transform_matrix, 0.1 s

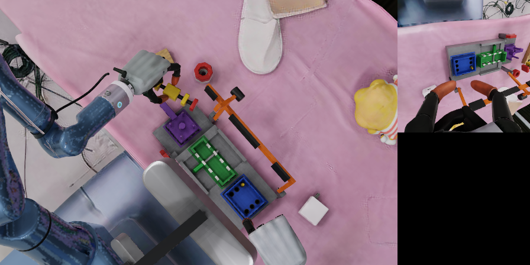R 291 -108 198, 17 36 -92, 8 92 37, 24, tips 28 104 114, 23 124 138, 4 69 73, -14 77 68, -33 79 67. L 368 252 120, 15 -46 -88, 95 32 0, 27, tips -18 95 117, -2 119 148, 7 71 81, 25 77 72, 45 80 77. Camera 223 -9 1374, 10 11 -99, 74 -67 0
right matrix: -0.982 0.080 0.170 0.291 0.137 0.924 0.356 -0.108 -0.129 0.373 -0.919 0.198; gripper: 0.024; thumb: 0.028 0.104 0.114; index: 0.023 0.124 0.138; middle: 0.004 0.069 0.073; ring: -0.014 0.077 0.068; little: -0.033 0.079 0.067
left matrix: -0.277 0.949 0.151 0.368 0.832 0.315 -0.457 0.252 -0.481 -0.001 -0.877 0.120; gripper: 0.027; thumb: -0.018 0.095 0.117; index: -0.002 0.119 0.148; middle: 0.007 0.071 0.081; ring: 0.025 0.077 0.072; little: 0.045 0.080 0.077

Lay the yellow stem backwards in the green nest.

right matrix: -0.982 0.080 0.170 0.291 0.137 0.924 0.356 -0.108 -0.129 0.373 -0.919 0.199; gripper: 0.030; thumb: 0.028 0.104 0.113; index: 0.023 0.123 0.138; ring: -0.014 0.077 0.067
left matrix: -0.229 0.964 0.134 0.364 0.849 0.265 -0.457 0.223 -0.476 0.009 -0.879 0.125; gripper: 0.000
